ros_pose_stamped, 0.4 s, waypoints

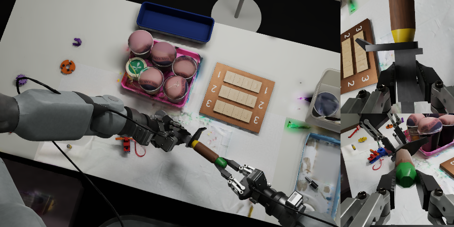R 299 -61 155, 40 84 -37, 85 -49 -20, 26. L 352 52 107, 15 -64 -75, -89 25 -39, 24. Camera 142 42 1317, 22 6 -97, 26 -97 0
right_pose: {position: {x: 0.2988, y: -0.0613, z: 0.1553}, orientation: {x: -0.744, y: -0.365, z: -0.440, w: 0.347}}
right_gripper: {position: 0.0260}
left_pose: {position: {x: 0.3524, y: 0.0521, z: 0.1073}, orientation: {x: 0.514, y: -0.782, z: 0.330, w: 0.124}}
left_gripper: {position: 0.0240}

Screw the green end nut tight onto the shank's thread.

right_pose: {position: {x: 0.2987, y: -0.0614, z: 0.1554}, orientation: {x: -0.746, y: -0.361, z: -0.439, w: 0.348}}
right_gripper: {position: 0.0397}
left_pose: {position: {x: 0.3529, y: 0.0513, z: 0.1078}, orientation: {x: 0.514, y: -0.781, z: 0.331, w: 0.124}}
left_gripper: {position: 0.0000}
